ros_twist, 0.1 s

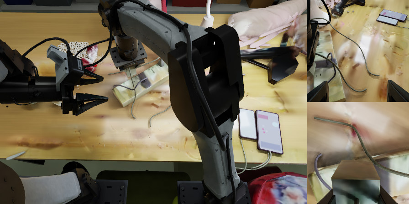R 397 85 108, 20 10 -97, 42 -91 0, 36. L 245 137 204, 30 -85 -42, -94 -33 0, 64. Camera 19 -5 559, 47 1 -88, 1 -100 0

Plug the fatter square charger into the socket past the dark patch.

right_twist: {linear: {x: -0.003, y: -0.004, z: 0.000}, angular: {x: 0.00, y: 0.00, z: 0.00}}
right_gripper: {position: 0.000}
left_twist: {linear: {x: 0.000, y: 0.000, z: 0.000}, angular: {x: 0.00, y: 0.00, z: 0.00}}
left_gripper: {position: 0.065}
